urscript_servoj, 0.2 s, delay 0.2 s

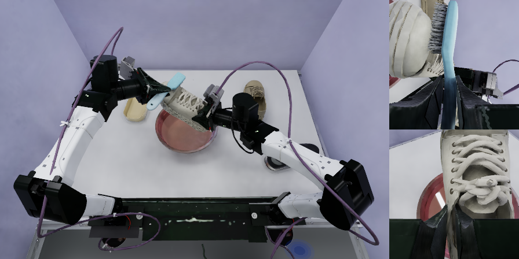R joints 36 78 53 12 -27 -3, 300 7 235, 43 88 -20, 89 -45 -6, 6. L joints -10 80 78 -26 40 -64, 344 105 326, 55 -76 -36, 10 -37 93, 16. Camera -111 12 849, 50 0 -86, 0 -100 0
servoj([0.6221, 1.3674, 0.9229, 0.2163, -0.4659, -0.0516]) # right
rq_move(236) # right
servoj([-0.1716, 1.4002, 1.3600, -0.4478, 0.6987, -1.1111]) # left
rq_move(206) # left

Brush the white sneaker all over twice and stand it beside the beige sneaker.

servoj([0.6220, 1.3661, 0.9190, 0.2203, -0.4610, 0.2426]) # right
rq_move(255) # right
servoj([-0.1251, 1.2189, 1.1666, -0.4539, 0.6915, -1.1098]) # left
rq_move(255) # left
